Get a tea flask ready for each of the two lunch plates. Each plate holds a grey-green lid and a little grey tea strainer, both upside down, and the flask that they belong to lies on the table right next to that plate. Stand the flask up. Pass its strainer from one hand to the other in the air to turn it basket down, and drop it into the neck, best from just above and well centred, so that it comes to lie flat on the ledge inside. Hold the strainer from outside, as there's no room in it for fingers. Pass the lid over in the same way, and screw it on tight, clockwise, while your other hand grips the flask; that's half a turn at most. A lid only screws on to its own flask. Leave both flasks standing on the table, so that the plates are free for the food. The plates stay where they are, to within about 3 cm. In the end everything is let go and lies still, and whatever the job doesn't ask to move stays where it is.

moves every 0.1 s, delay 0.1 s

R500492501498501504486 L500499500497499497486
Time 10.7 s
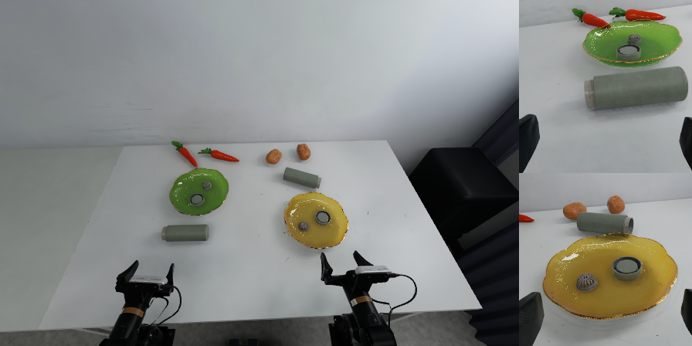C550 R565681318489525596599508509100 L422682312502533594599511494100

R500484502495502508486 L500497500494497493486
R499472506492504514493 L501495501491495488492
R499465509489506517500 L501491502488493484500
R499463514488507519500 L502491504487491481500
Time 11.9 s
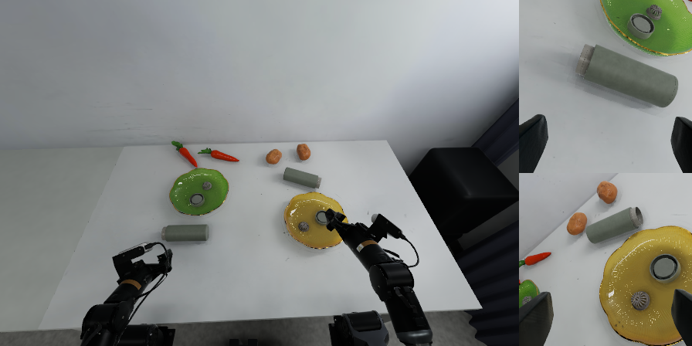C550 R560651337488554584576559473086 L425680316504566575590465527088

R500492527491508510500 L503498509491492489500
R499493533489509512500 L504498510489491488500
R500494528492508510500 L504498509492492490500
R499496530491509511500 L504498510491490489500
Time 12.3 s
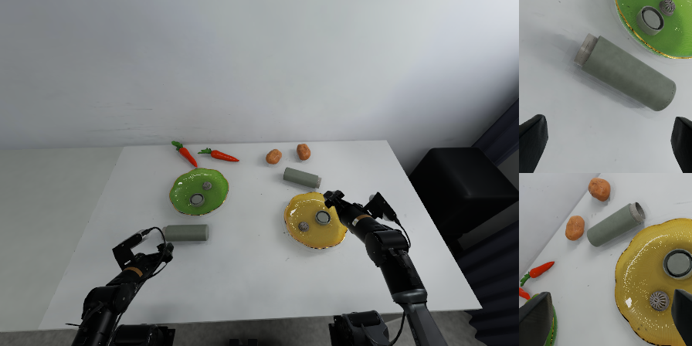C550 R559649345489560579567563461086 L425680318504572569584460536088

R499500535490510512500 L504499512490489488500
R500498529492509510500 L504499510491491490500
R500502531491509510500 L504500511491491490500
R500505535490511512500 L505501512490489488500
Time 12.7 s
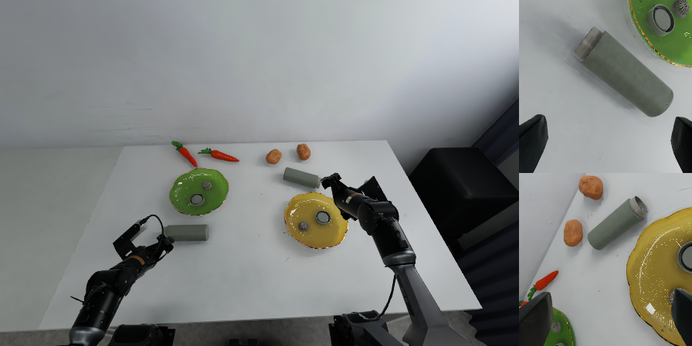C550 R557648356488567573555566448086 L426680321506578562575455549088

R500504531492509510500 L505501511491491489500
R500508532491510510500 L505501512491490489500
R500511535490511511500 L505502513490489489500
R501510531491510510500 L504502512491489490500
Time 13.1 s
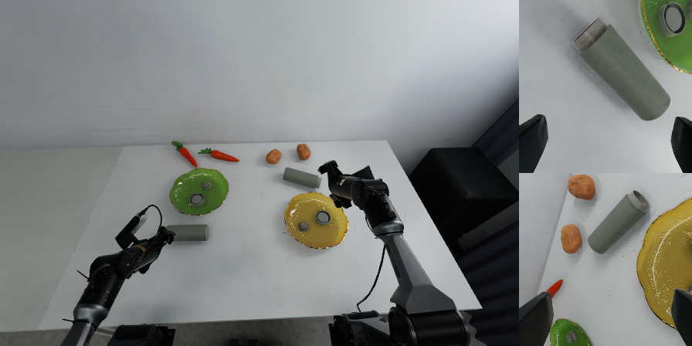C550 R556650367488573567541566437086 L428681324508583555564453561088

R501514531490511510500 L504503513490489490500
R501517533490512510500 L504504514489488490500
R501516530491511509500 L504504512490489490500
R501520530491511509500 L504505512490488490500
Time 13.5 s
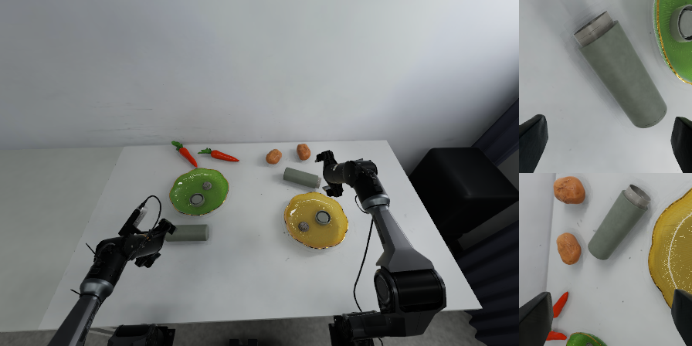C550 R555654379487578561526562426086 L429683328511588546552455573088

R501522532490512509500 L504506513490488490500
R501522529490512508500 L504505513491489491500
R501526528490512508500 L505506513490489491500
R501528528490512508500 L505507513489488491500
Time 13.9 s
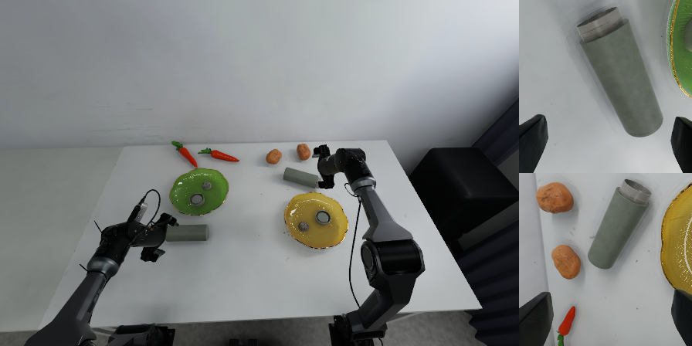C550 R553662391487584553508554416086 L430686332514592537537460584088

R501528526491512508500 L504508513490489491500
R501531524490512508500 L504509512490488491500
R501533523490513508500 L504509513490488491500
R502533522490513507500 L505509512490488492500
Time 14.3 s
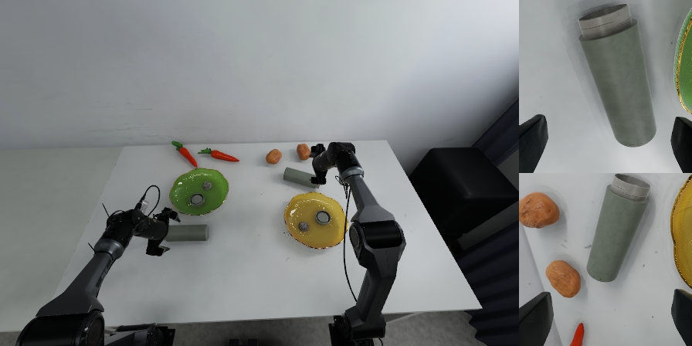C550 R552671399487587547495546412086 L431688336517594530525466591088

R503534520490512507500 L504509512490488492500
R503532516491511506500 L504509511490489493500
R503528513492510505500 L504508509491491493500
R503524510493509504500 L504506507493492494500
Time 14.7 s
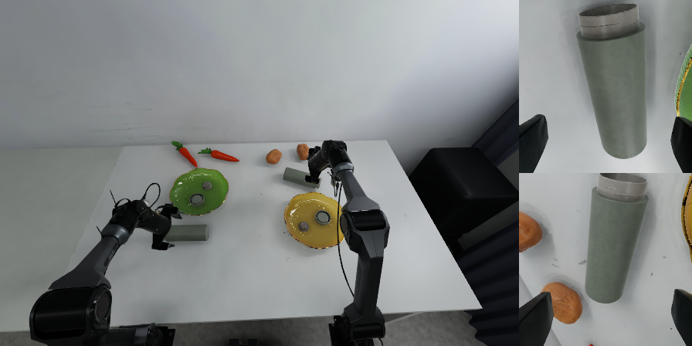C550 R552682406486591539480536409086 L431692340521595523511474596088

R503517507495507503500 L503504505495494495500
R503514504496505503500 L503503504495495496500
R503512503496504502500 L502502504496496497500
R503511503496504502500 L502502503496496497500
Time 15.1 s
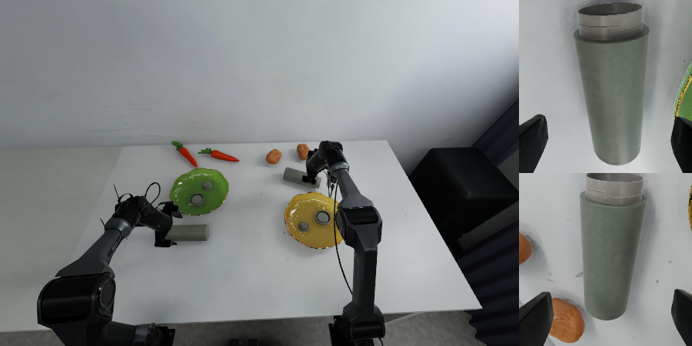C550 R552688409486592536473531409086 L432694341523595520505479598088

R504510502496504501500 L502501503497496497500
R504509502497504501500 L503501503497496497500
R504509502497503501500 L503501503497496497500
R504510502497503501500 L502501503497496497500
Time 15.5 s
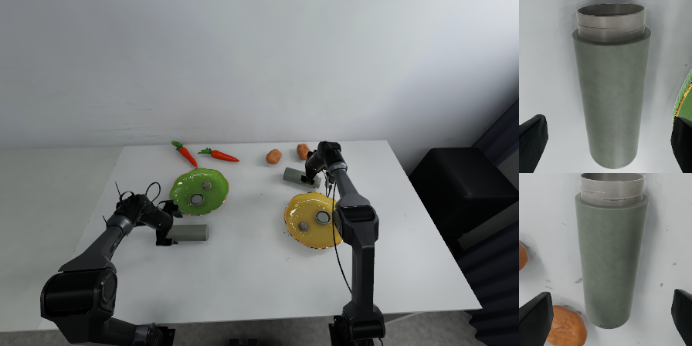C550 R552691411486593534469528409086 L432695343524596518501481598088

R504507500497502501500 L502501502497497497500
R504504499 L502500501498498498500
R504502499 L502499500
R504501499 L502498500
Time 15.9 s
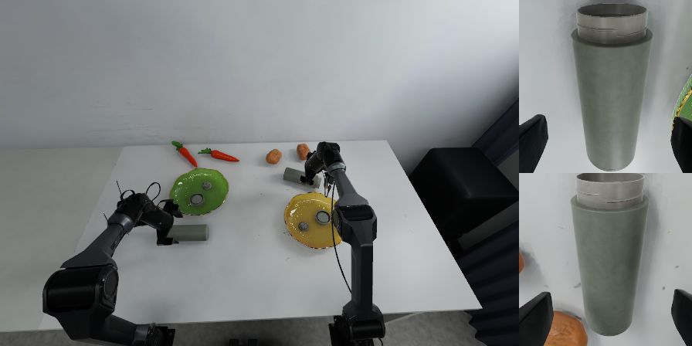C550 R552693411485593533467527409086 L432695343524596517500483599088

R504501499 L502498500
R504502499 L502498500
R504502499 L502498500
R504501499 L502498500
R504501499 L502499500
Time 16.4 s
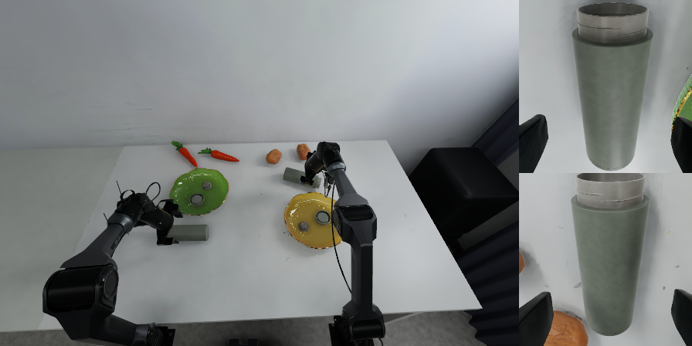C550 R552693411485593533467527409086 L432695343524596517499483599088

R504501499
R504501499
R504502498
R504502498
R504502498
R504502498
R504502497
R503502498
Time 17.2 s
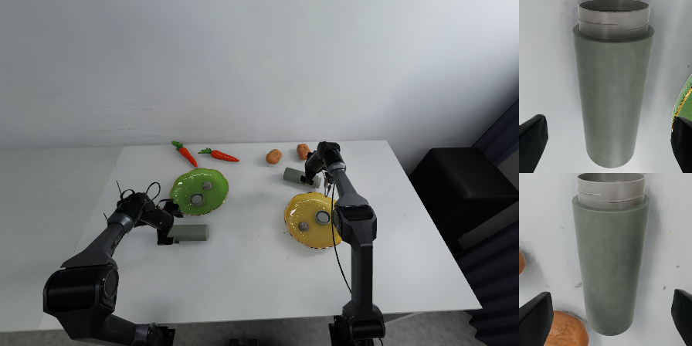C550 R552693411485593533467527409086 L433695343525595516498484599088

R502501499
R502501499
R502501499
R502501499
R502501500
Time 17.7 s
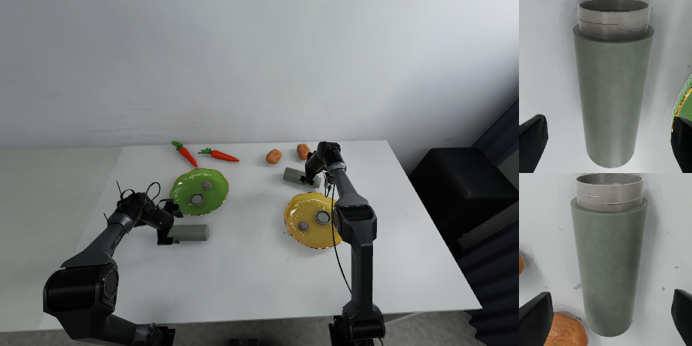C550 R552693411485593532467526409086 L433695343525595516498484599088

R502501500
R502501500
R502500500
R502500500
R503511503499501500500 L501510503
R504521507499502500500 L502520505
R502529510 L505529506
R501532513 L507534507
R499529515 L508534505
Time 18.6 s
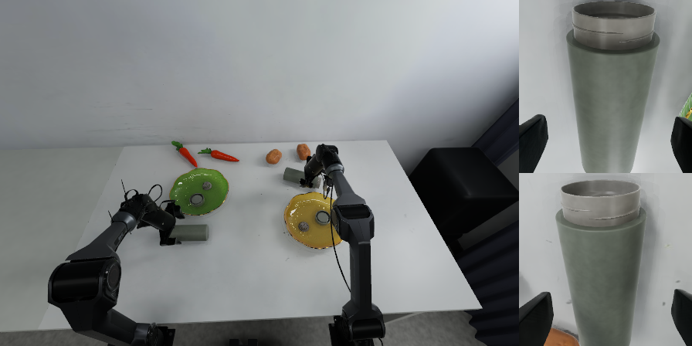C550 R552700412486595529466523409086 L433701344526595515496485599088

R498526514 L509532504
R497515511 L507521502
R497506507 L504512501
R497499505 L502505499
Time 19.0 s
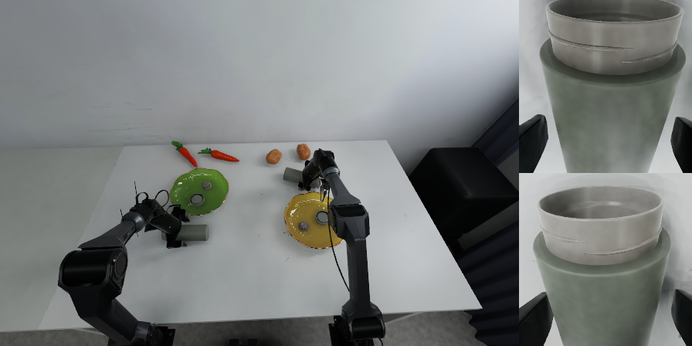C550 R552709414486595529465523409086 L435709346526595515496485599088

R498497505 L502504499
R498497504502500500460 L502504498500501500460
R498498504502500500460 L502503498500501500460
R498499503502500500460 L501503498500501501460
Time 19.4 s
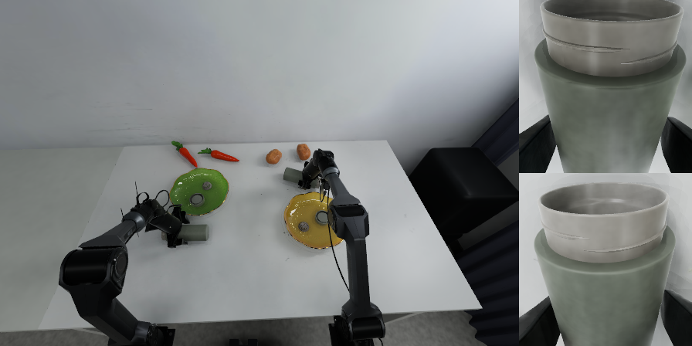C550 R552709415486595530465523409065 L435710346526595516496485599067

R498499503501500500460 L501503498501501501460
R498499503501500500460 L501503498501501501460
R498499502501500500460 L501503498500501501460
R497486500502498499490 L502491498503503502490
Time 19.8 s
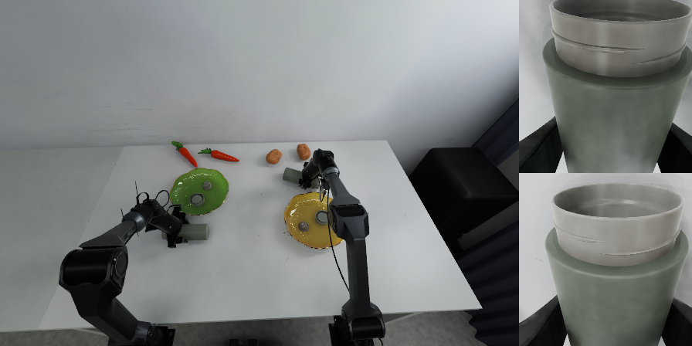C550 R552709415486594530465524409061 L435710346526595516496485599061

R495473498504495499490 L502479498505504502490
R491466492508489497490 L504476499511508505490
R487461488513484495490 L505476499517511507490
R484462489517481494490 L506481499520514509490
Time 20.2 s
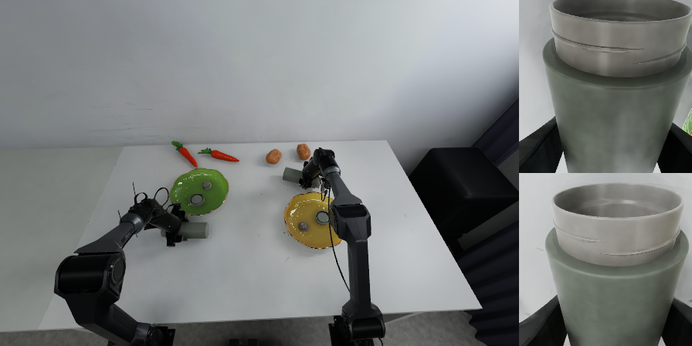C550 R551703411486594532473527408061 L437704346524595522501477597061

R483464491520480493490 L505483501522515510490
R483467491521480493490 L504483504523515510490
R483469490521481492490 L504482505524514510490
R482474489520481491490 L504481505524514511490
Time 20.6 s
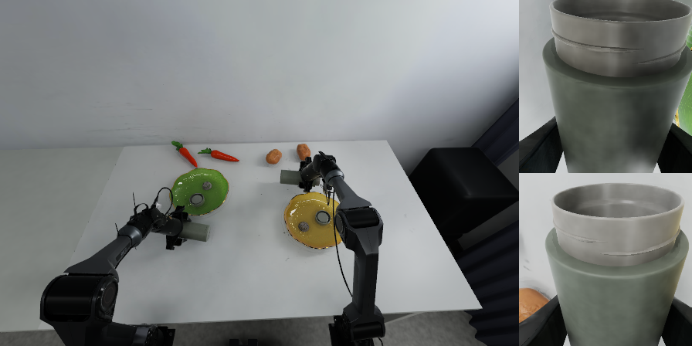C550 R546696406483589543492542410061 L438701346520591536517461590061

R481478487520481490490 L506480505524514511490
R479481485519480490460 L507480505523514511490
R479486483518480489460 L507480505523514512490
R480487482518481488460 L508482505523514512490
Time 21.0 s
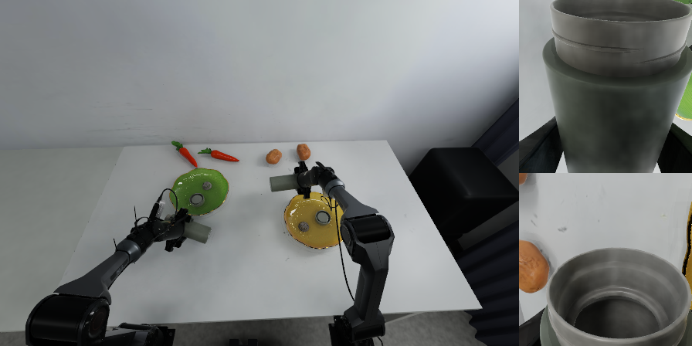C550 R540693398480582553516556419057 L439697346517584551535446576061

R479487483518482488490 L510483505522515513490
R479486483518482488490 L513486505521516514490
R479486484519482488490 L515487505520517514490
R480487484519482487490 L516489505520518514490
